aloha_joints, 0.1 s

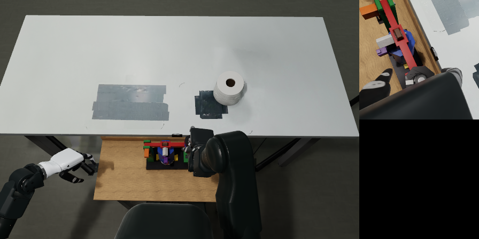R joints -126 -13 148 -21 106 10 -57, 467 -51 172, 26 47 -84, 93 -36 9, 70, tips -15 66 196, -7 148 189, -19 101 133, -40 110 125, -61 122 120. L joints -14 75 -2 -17 -8 -3 -45, 324 311 175, -34 -70 -63, 90 -45 2, 62, tips 62 75 159, 54 169 157, 50 112 118, 72 114 107, 94 120 97. Camera 77 -37 1145, 44 2 -90, 5 -100 0
[-0.237, 1.315, -0.042, -0.300, -0.138, -0.046, -0.780, 0.62, 0.062, 0.075, 0.159, 0.054, 0.169, 0.157, 0.050, 0.112, 0.118, 0.072, 0.114, 0.107, 0.094, 0.120, 0.097, -2.193, -0.224, 2.585, -0.373, 1.851, 0.180, -1.001, 0.72, -0.015, 0.066, 0.196, -0.007, 0.148, 0.189, -0.019, 0.101, 0.133, -0.040, 0.110, 0.125, -0.061, 0.122, 0.120]

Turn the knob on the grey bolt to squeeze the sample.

[-0.237, 1.315, -0.042, -0.300, -0.138, -0.046, -0.780, 0.65, 0.062, 0.076, 0.159, 0.054, 0.169, 0.157, 0.050, 0.112, 0.118, 0.072, 0.114, 0.107, 0.094, 0.120, 0.097, -2.157, -0.318, 2.609, -0.373, 1.604, 0.180, -0.939, 0.77, -0.015, 0.066, 0.196, -0.007, 0.148, 0.189, -0.019, 0.101, 0.133, -0.040, 0.110, 0.125, -0.061, 0.122, 0.120]
